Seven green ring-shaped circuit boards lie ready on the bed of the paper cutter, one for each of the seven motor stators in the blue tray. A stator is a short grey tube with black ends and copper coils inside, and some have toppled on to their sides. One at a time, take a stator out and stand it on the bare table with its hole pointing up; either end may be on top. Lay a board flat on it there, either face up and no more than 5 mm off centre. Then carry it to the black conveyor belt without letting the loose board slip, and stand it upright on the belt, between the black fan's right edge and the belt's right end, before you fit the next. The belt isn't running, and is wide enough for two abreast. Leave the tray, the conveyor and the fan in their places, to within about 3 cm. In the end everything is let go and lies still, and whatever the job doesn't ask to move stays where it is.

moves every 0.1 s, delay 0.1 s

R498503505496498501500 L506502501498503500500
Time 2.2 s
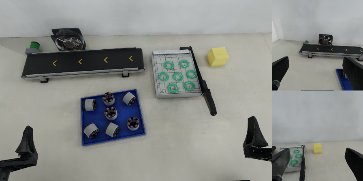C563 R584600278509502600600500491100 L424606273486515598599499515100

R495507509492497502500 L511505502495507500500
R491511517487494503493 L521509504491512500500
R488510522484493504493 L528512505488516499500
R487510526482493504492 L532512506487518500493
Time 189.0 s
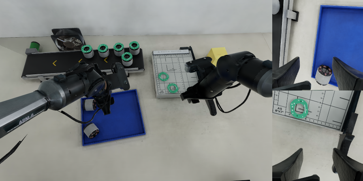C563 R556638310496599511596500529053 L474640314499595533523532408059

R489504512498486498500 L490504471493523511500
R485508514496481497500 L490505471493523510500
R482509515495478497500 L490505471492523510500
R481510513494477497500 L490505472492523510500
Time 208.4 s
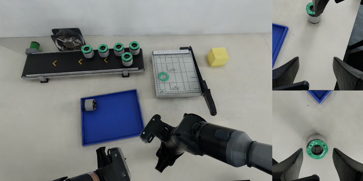C563 R529645272498600502564500577053 L497645252552582522540499409062

R503488534501514501500 L505500503
R504494537500515500500 L510501505
R505497543501516500500 L515501507
R503498530500511500500 L512501505
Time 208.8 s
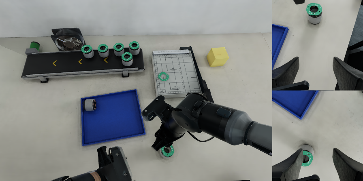C563 R529643282497600504574500568053 L498645252552582522541499409062

R504498530500511500500 L521501509
R504498535500512500500 L530502513
R505498542501514501500 L538502516
R504497534501511501500 L530502513
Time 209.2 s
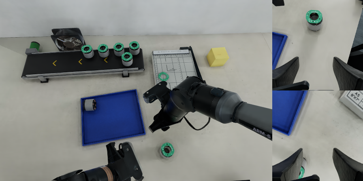C563 R529643293497600505582500557053 L505645256552582522540499408062

R505497534501510501500 L529504512
R504497537500511501500 L531505513
R505497542500512501500 L536505516
R504498533500510500500 L529504512
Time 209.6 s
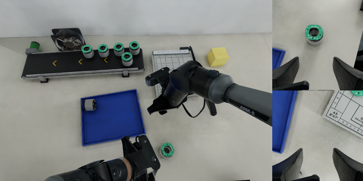C563 R529643305497600507588500547053 L515646261553582522540499409062

R504498533500509500500 L521503509
R505497536500510501500 L515504506
R506497542501511501500 L515504506
R506496533501509501500 L511503505
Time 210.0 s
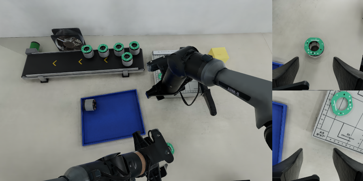C563 R530644319497600508593500536053 L523647264552582523541499409062

R505497531500507500500 L507502503
R505497529500506500500 L503502501
R505497528500506500500 L502502500
R505496524500506501500 L502502500
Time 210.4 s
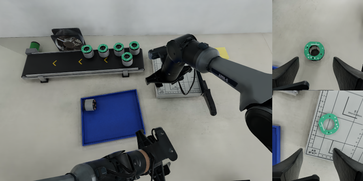C563 R530644329497600509596501529053 L524647265552582523541499409062

R504496520500505501500 L502502500
R504496515500504500500 L502501500
R504496512500504500500 L501501500
R504496511500503500500
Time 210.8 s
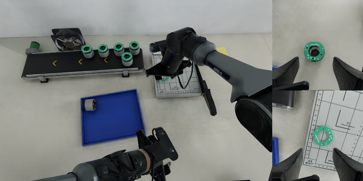C563 R530645335497599510597501525053 L525648265552583522541499409062

R504496511
R504496511500503500500
R504496510
R504495508
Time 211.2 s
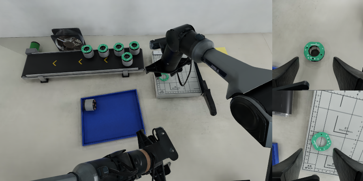C563 R530645338497599510597501523053 L525648265552583522541499409062

R504495505
R504495503
R504496502
R503496502
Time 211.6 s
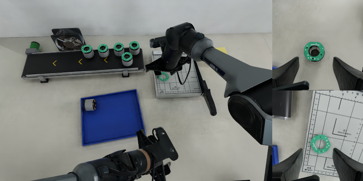C563 R530645339497599510597501522053 L525648265552583522541499409062

R503496502
R501497501
hold
hold
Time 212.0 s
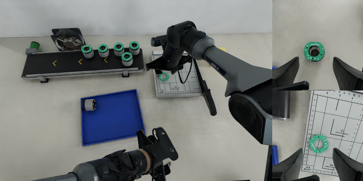C563 R531644339497599510598501522053 L525648265552583522541499409062

hold
L503505502
L507509504
L513517507500499500496
L517522509
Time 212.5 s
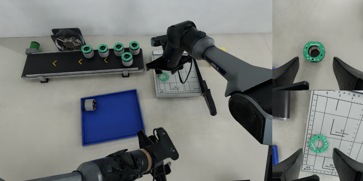C563 R531644339497599510598501522053 L525650265551583522541499409061

L516519509501499499495
L512514507
L507505505
L504500503
